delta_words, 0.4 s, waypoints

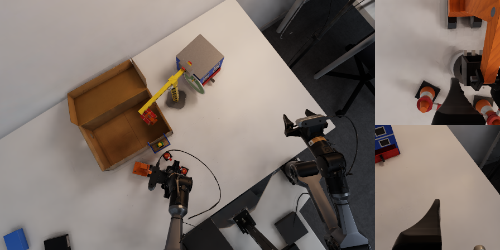R 400 871 177, -14 61 78, 98 -5 22, 77. L -80 1013 -51, -26 96 5, 28 3 96, 40. Camera 1088, 0 99 16, 100 0 0

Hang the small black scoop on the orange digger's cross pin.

R right 0 tipaway 0 close 1 L right 10 up 42 near 2 tipaway 1 ccw 1 tipright 1 open 1
